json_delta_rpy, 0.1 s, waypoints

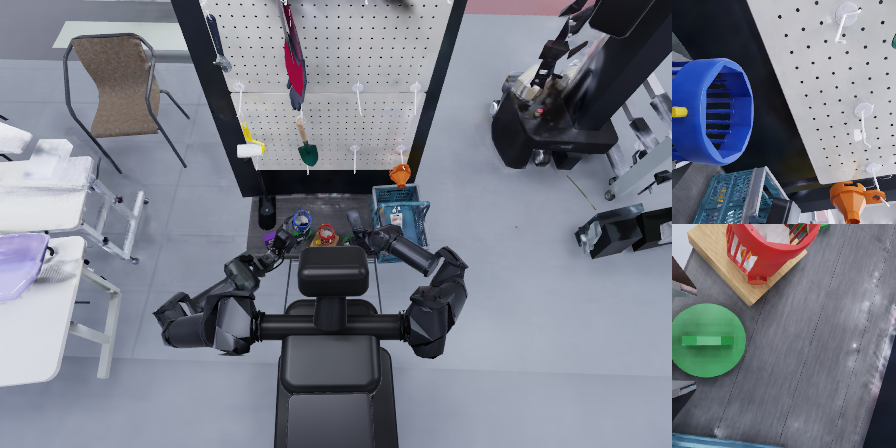R 456 -82 85, 40 15 -90, 34 -94 0, 62. L 457 125 246, 84 -52 -16, -54 -80 -26, 62. Camera -184 -17 1480, 46 1 -89, 0 -100 0

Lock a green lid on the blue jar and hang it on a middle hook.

{"right": {"position": {"x": 5.3, "y": 2.0, "z": -12.1}, "grip": 0.59}, "left": {"position": {"x": 0.0, "y": 0.2, "z": 0.0}, "rotation": {"roll": 0.5, "pitch": -0.6, "yaw": -0.1}, "grip": 0.20}}
